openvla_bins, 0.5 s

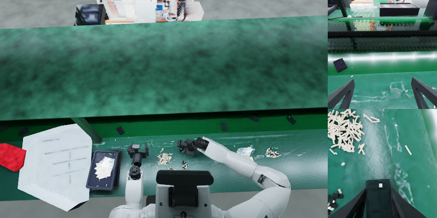R 137 287 1369, -48 34 81, 16 -87 46, 39. L -163 235 1295, 3 -68 73, 100 0 -4, 89. Camera 1387, -2 -47 -88

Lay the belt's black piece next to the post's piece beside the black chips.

128 134 139 128 128 128 85 128 128 128 128 128 128 252
